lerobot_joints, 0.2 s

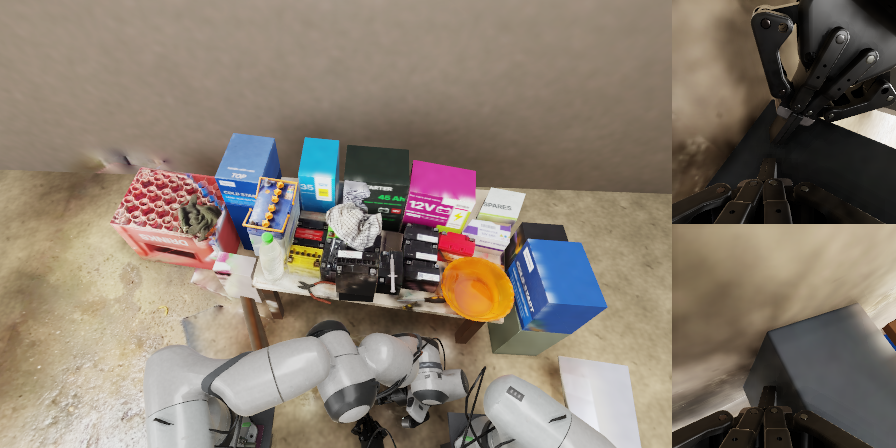R joints 143 90 -20 -112 -55 145 36, 104 -42 50, 88 16 -44, 7 88 47, 0. L joints -67 89 -12 -64 21 103 71, 140 -61 70, -8 73 -67, -35 61 71, 0. Camera -87 36 1490, 55 4 -83, 6 -100 -1
{"right_j1.pos": 143.0, "right_j2.pos": 90.0, "right_j3.pos": -20.0, "right_j4.pos": -112.0, "right_j5.pos": -54.8, "right_j6.pos": 145.3, "right_j7.pos": 36.1, "right_grip.pos": 0, "left_j1.pos": -66.6, "left_j2.pos": 88.8, "left_j3.pos": -11.6, "left_j4.pos": -63.7, "left_j5.pos": 21.3, "left_j6.pos": 102.8, "left_j7.pos": 71.2, "left_grip.pos": 0}

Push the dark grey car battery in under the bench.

{"right_j1.pos": 143.6, "right_j2.pos": 90.2, "right_j3.pos": -22.3, "right_j4.pos": -111.0, "right_j5.pos": -54.3, "right_j6.pos": 144.2, "right_j7.pos": 40.0, "right_grip.pos": 0, "left_j1.pos": -66.9, "left_j2.pos": 89.4, "left_j3.pos": -9.6, "left_j4.pos": -64.0, "left_j5.pos": 21.7, "left_j6.pos": 100.1, "left_j7.pos": 74.9, "left_grip.pos": 0}
